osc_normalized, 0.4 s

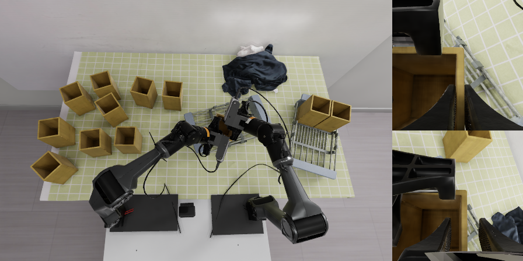R 328 -164 243, 56 40 -72, 83 -32 46, 30. L 260 -141 203, 19 -61 -77, -83 32 -46, 6. Camera 3 0 982, 35 -5 -94, -4 -100 4

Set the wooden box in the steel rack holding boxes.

[-0.002, 0.001, 0.001, -0.006, 0.000, -0.002, 0.48, 0.000, 0.000, 0.000, 0.000, 0.000, 0.000, 1.00]
